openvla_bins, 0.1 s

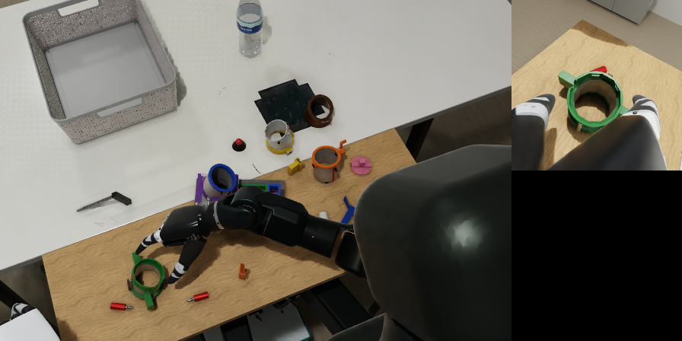R -203 187 1073, -62 75 21, -75 -65 11, 73, tips -18 24 218, -11 112 212, -21 60 145, -42 70 137, -64 81 133. L -433 279 988, -51 -9 85, -37 -87 -32, 17, tips 24 99 183, 18 138 181, 26 99 132, 45 106 120, 66 117 112. Camera 1107, 0 -48 -88

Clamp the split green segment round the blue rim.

128 129 128 128 128 128 201 128 128 128 128 128 128 128 128 128 128 128 128 128 128 128 128 128 128 128 128 128 61 128 128 128 128 128 128 128 128 128 128 128 128 128 128 128
